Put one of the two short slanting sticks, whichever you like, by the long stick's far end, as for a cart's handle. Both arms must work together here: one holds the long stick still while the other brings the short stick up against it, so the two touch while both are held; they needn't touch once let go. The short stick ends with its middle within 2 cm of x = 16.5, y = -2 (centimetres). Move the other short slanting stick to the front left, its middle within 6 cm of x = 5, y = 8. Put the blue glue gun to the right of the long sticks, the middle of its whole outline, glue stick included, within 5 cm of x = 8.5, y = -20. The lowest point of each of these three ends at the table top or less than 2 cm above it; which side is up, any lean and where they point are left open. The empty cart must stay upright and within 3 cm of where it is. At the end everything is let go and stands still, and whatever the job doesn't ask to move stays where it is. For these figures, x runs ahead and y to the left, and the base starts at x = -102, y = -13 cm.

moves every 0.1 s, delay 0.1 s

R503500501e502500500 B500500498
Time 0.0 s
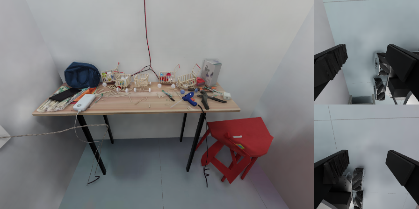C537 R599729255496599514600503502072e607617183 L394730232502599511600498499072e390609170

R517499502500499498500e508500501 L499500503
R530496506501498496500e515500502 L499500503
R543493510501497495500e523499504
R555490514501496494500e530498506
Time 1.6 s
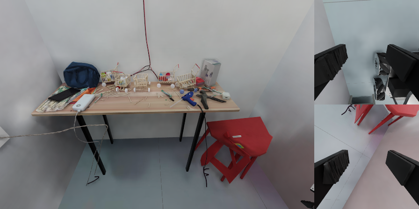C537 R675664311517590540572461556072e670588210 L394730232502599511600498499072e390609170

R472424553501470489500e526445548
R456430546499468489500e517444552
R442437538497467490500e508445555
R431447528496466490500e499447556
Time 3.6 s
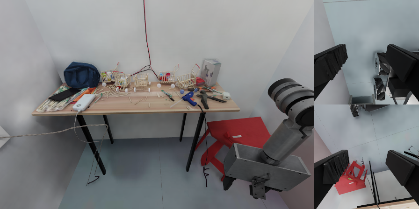C537 R567611292499600500403499525072e637522290 L394730232502599511600498498072e390609170

hold
hold
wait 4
L503500501e501501501
L514502505499503498500e503504505
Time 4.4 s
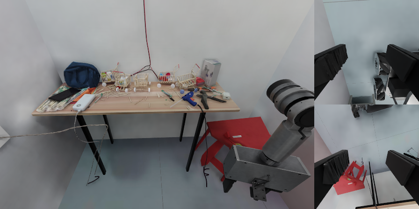C537 R566611291499600499403499524072e636522290 L394730232502599511600498498072e390609170

L529504510499507496500e507509510
L543503517499509494500e511513515
L557502522499513492500e514516521
L568500527500516491500e518518526
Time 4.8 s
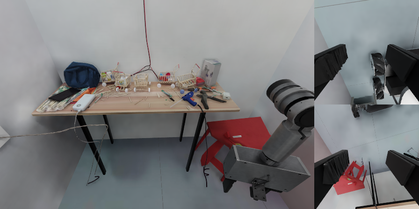C537 R566611291499600499403499524072e636522290 L408731238509599508599492486072e394613175

L577495531500519490500e521519531
L586488534501523489500e524519536
L591480536503526488500e527518541
L594472537504529487500e530515545
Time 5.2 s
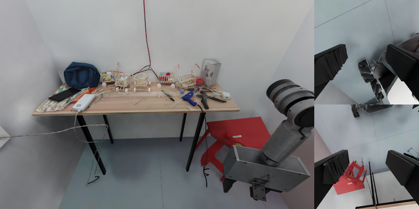C537 R566611291499600499403499524072e636522290 L443728250527596502586477455072e403621189

L594464536505532488500e532512550
L591456535508535488500e534507553
L587448533510537489500e535502554
L580442529511539490500e536496557
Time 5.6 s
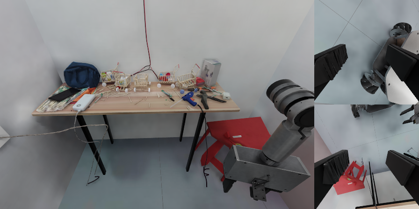C537 R566611291499600499403499524072e636522290 L483712264542590492547470417072e417625210

L571438527513540491500e536490557
L561435524515540493500e536484556
L551433522516541495500e535478554
L540434519516541497500e534472552
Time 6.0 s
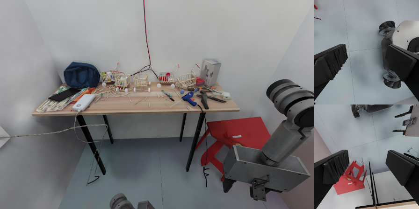C537 R566611291499600499403499524072e636522290 L512685274544588481484486402072e432620234

L531435519516540498500e531467548
L522437519517538500500e529464544
L513440518517536502500e526461539
L506442518515534504500e523459535
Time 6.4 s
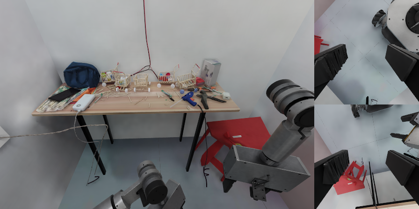C537 R566611291499600499403499524072e636522290 L523658281532592479429508430072e445606254

L501445518514532505500e521458530
L498448517514529505500e518460524
L494452516513525506500e515462520
L492456515511522507500e513463516
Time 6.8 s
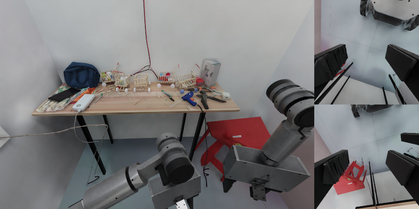C537 R566611291499600499403499524072e636522290 L523635288515598487404511473072e454589266

L492461513509519507500e511466513
L492467511507515506500e508472509
L492474509506511505500e506478506
L495481506504508504500e504484504
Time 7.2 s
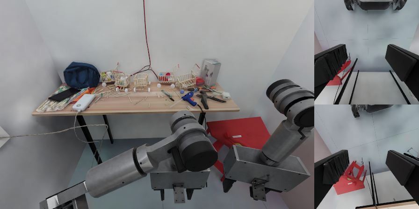C537 R566611291499600499403499524072e636522290 L519619293503600497400503501072e458576272

L497489503502504502500e503490502
L499496501e501497501
hold
hold
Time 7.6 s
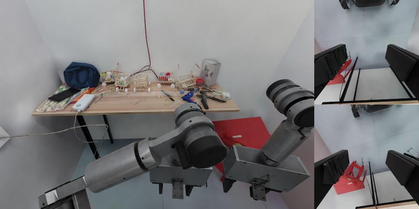C537 R566611291499600499403499524072e636522290 L518615294500600499400500507072e459573273

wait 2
B505501500
B510502500
B515502501
B518503501
B518503500
B518504500
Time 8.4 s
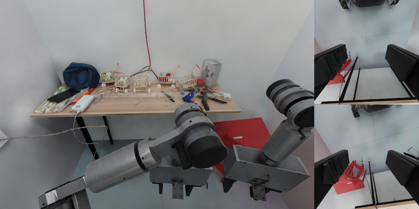C537 R564612295499600499403499523072e634524294 L516616297500600499400500506072e457574275

B518504501
B518504501
B518504501
B518504501
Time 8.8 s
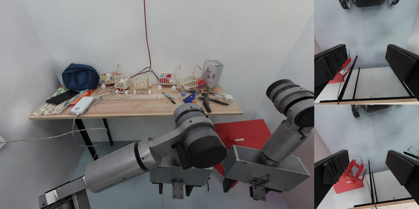C538 R564615291499600499403499524072e633526289 L515619294500600499400500507072e456577273

B518504500
B518504500
B519504501
B519503501
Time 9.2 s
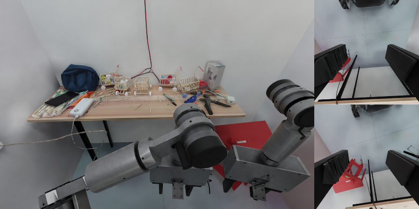C537 R563613294499600499403499523072e633525294 L514617296500600499400500506072e456575275

B519503501
B518503501
B518504500
B518504501
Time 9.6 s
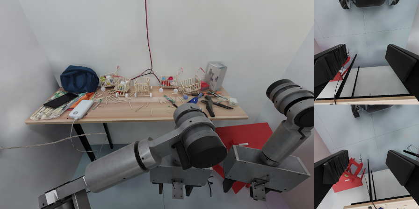C537 R562613295499600499403499522072e632524294 L514617296500600499400500505072e455575275

B518504501
B518504501
B518504501
B518504500
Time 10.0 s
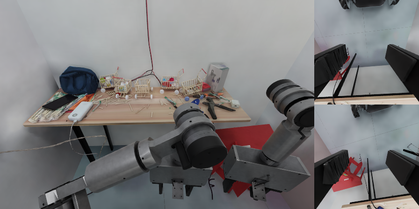C537 R564613295499600499403499523072e634524294 L515617297500600499400500506072e457574276

B518504500
B519504501
B519504501
B519503501
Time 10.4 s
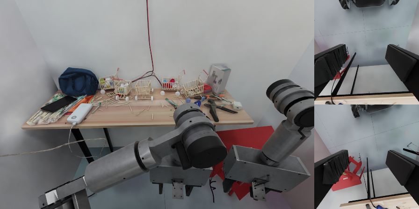C537 R564613294499600499403499523072e634524293 L515617296500600499400500506072e457574274

B518503501
B518503501
B518504501
B518504500
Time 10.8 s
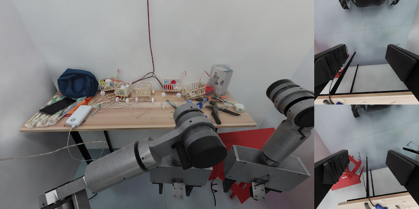C537 R567615292499600499403499523072e636527290 L518619294500600499400500507072e459577273

B518504500
B518504501
B518504501
B518504501
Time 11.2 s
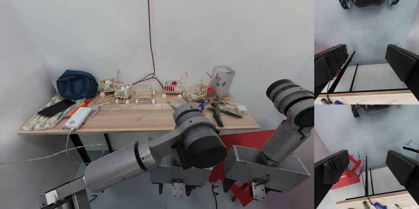C537 R565613293499600499403499523072e635525292 L516617295500600499400500506072e458575273

B518504501
B518504501
B518503501
B519503500
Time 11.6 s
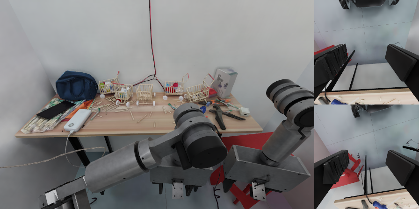C536 R564611297499600499403499523072e634522296 L515615299500600499400500506072e457573278

B519503501
B519504501
B518504501
B518504501
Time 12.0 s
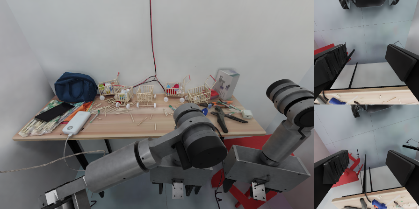C537 R560615297499600499403499524072e630526295 L512619300500600499400500507072e453577279

B518504500
B518504500
B518504501
B518504501
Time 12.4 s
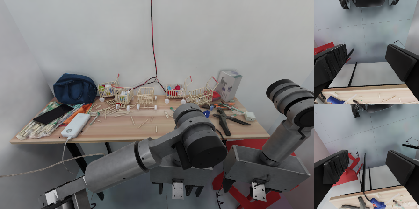C537 R564613295499600499403499523072e633524294 L515616297500600499400500506072e456574275

B518504501
B518504501
B519503501
B519503500
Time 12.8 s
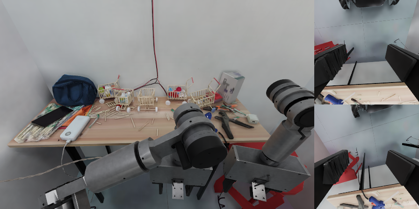C537 R565613295499600499403499523072e634524294 L516617296500600499400500506072e457575275

B519503500
B518504501
B518504501
B518504501
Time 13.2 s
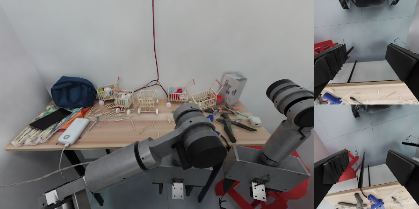C536 R562611294499600499403499523072e632522293 L514615296500600499400500506072e455573274

B518504501
B518504500
B518504500
B518504501
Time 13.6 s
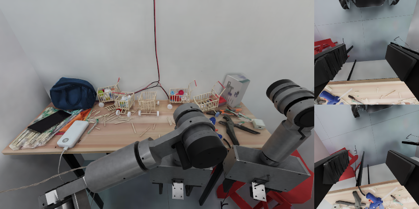C536 R564612298499600499403499522072e634523298 L516616300500600499400500505072e457573278

B518503501
B519503501
B519503501
B519504501
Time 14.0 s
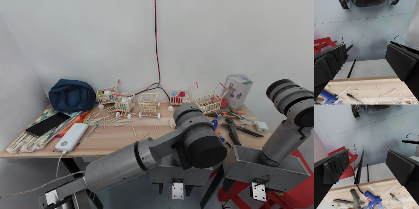C537 R565613295499600499403499522072e635524295 L516617297500600499400500505072e458574275

B518504501
B518504500
B518504500
B518504501
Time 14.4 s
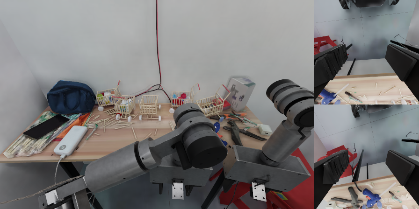C537 R561611289499600499403499523072e631522288 L512615291500600499400500506072e454573270

B518504501
B518504501
B518504501
B518503501
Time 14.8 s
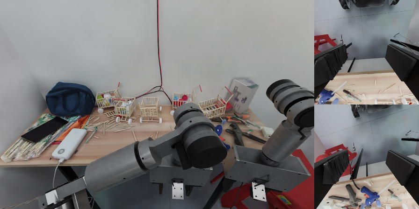C537 R563612294499600499403499523072e633523293 L514616296500600499400500506072e456573274

B518503501
B518503500
B519504500
B519504501
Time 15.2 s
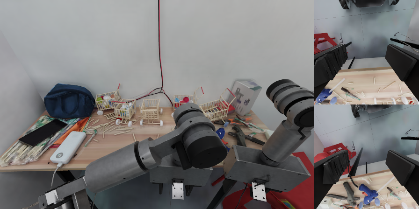C537 R563612292499600499403499523072e633523292 L515615295500600499400500506072e456573273

B519504501
B518504501
B518504501
B518504500
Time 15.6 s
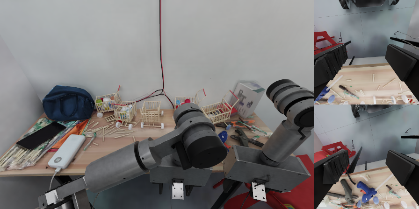C538 R563615292499600499403499523072e633527291 L514619294500600499400500506072e456577273

B518504500
B518504501
B518503501
B518503501
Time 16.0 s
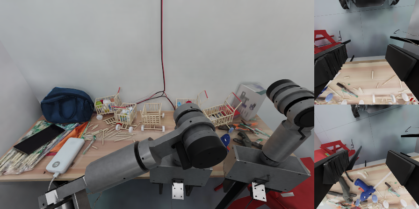C536 R561610291499600499403499524072e631521289 L513614293500600499400500507072e454572273

B519503501
B519504501
B519504500
B518504500
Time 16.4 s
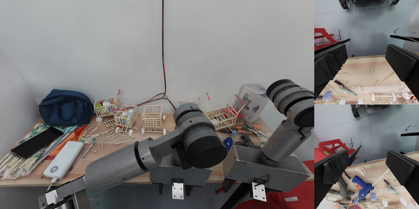C536 R563614295499600499403499522072e633525295 L514617297500600499400500505072e456575275

B518504501
B518504501
B518504501
B518504501
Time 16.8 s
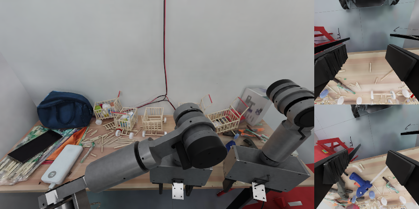C537 R564614293499600499403499523072e634526293 L515618295500600499400500506072e457576273

B518504501
B518503501
B518503501
B519503501
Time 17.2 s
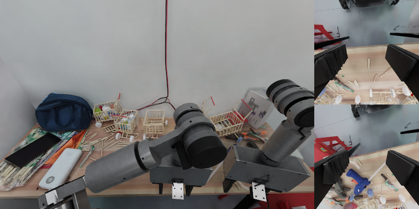C537 R561615293499600499402499522072e630526293 L512619294500600499400500505072e453577272

B519504500
B519504500
B518504501
B518504501
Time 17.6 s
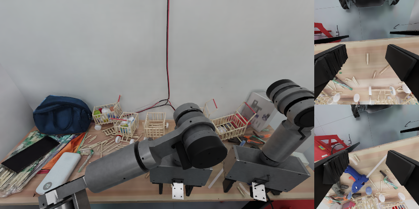C537 R563614293499600499403499523072e633525292 L514617295500600499400500506072e456575274

B518504501
B518504500
B518504501
B518504501
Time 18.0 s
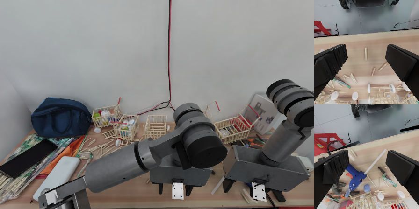C537 R562611295499600499402499522072e632522295 L513615297500600499400500505072e455572275

B518503501
B519503501
B514503500
B509502500
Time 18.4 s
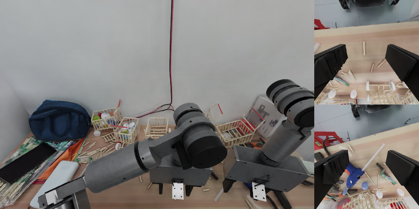C537 R564612295499600499403499523072e634524294 L515616297500600499400500506072e457574275

hold
hold
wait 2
L502501501e500498501
L506502502501501500500e497494505
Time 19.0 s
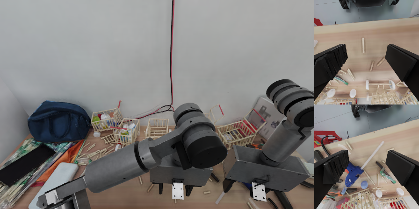C536 R566612293499600499403499523072e636524292 L517616294500600499400500506072e458573274

L508505502502502499500e494490510
L508510503502502499500e491488513
L505515504e490486514
L501518504500499501500e491485513
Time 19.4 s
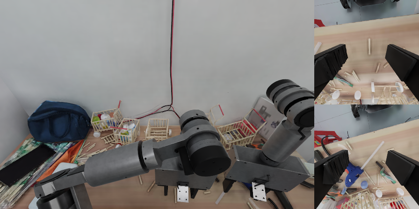C536 R566612293499600499403499523072e636524292 L521620294502600501400502509072e456569277

L497519504499497502500e491487511
L495517505499497502500e493489509
L496511504e495494506
L497504502e498498502
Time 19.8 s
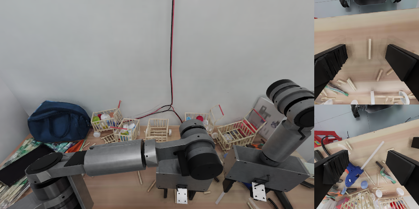C537 R566612293499600499403499523072e636524292 L521627296500600499400500506072e453564282

hold
hold
hold
hold
L500501500500499500460
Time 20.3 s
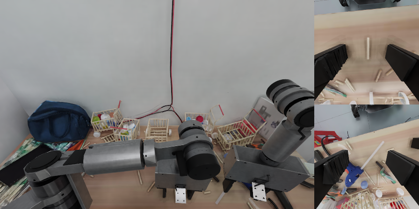C537 R566612293499600499403499523072e636524292 L520627296500600500400500506072e452564282

L500502501500499500460
L499502502500500500475
L499502502500500500485
L499502502499500500495
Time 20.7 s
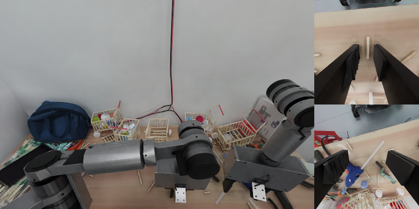C537 R566612293499600499403499523072e636524292 L520628297500600500400500505024e452564283

L499502501e499494502
L499502500e499493503
L499502502
L500503501
